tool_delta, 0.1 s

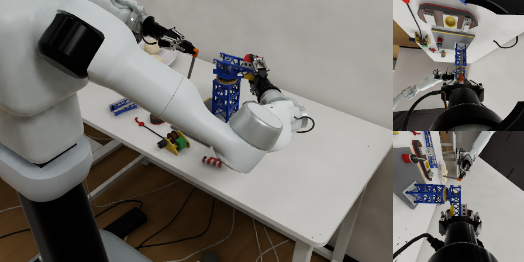R 165 692 1228, -20 0 98, 0 -100 0, 66. L -10 691 1318, 85 26 -46, 48 0 88, 17. Camera 919, 0 61 79, 100 0 0

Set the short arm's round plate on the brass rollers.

R501494500500500500460 L500500500500500500483
